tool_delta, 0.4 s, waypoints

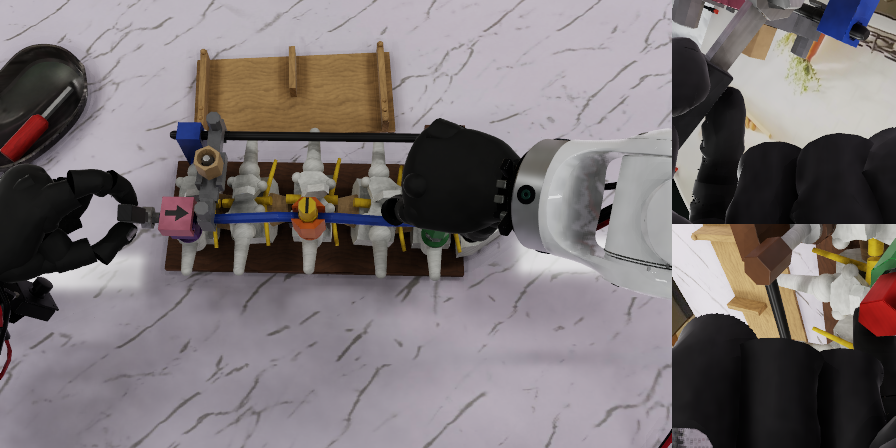R 88 564 226, 1 100 0, 76 0 -65, 15, tips -10 -131 204, -4 -148 196, -24 -125 103, -9 -127 94, 10 -120 89. L -203 551 221, 97 23 2, 8 -42 90, 11, tips 3 150 190, 4 160 183, -15 136 94, 0 135 82, 16 127 79. Camera 700, -2 93 36, 100 2 0

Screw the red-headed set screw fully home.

R502499501500500543485t500500500l500500500 L501498501500500499489t499499501i500500500
